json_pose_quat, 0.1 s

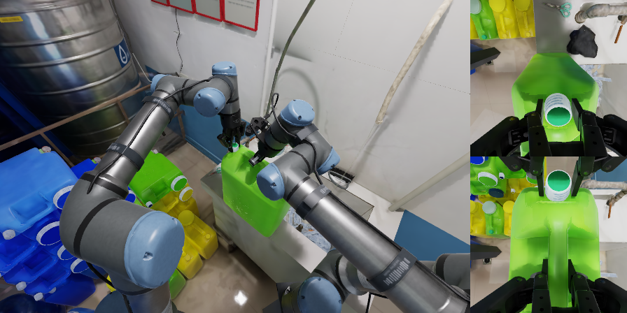R 427 -146 362, 27 26 -93, 70 -72 0, 23. L 505 -70 369, -9 -10 -99, 70 -71 0, 38. Camera -56 -39 939, 66 -4 -75, -5 -100 1
{"right": {"position": [0.427, -0.146, 0.362], "rotation": [0.071, -0.909, -0.370, -0.176], "gripper": 0.023}, "left": {"position": [0.505, -0.070, 0.369], "rotation": [0.027, 0.923, 0.378, -0.062], "gripper": 0.038}}

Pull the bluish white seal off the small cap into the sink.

{"right": {"position": [0.427, -0.147, 0.360], "gripper": 0.000}, "left": {"position": [0.504, -0.070, 0.377], "gripper": 0.000}}
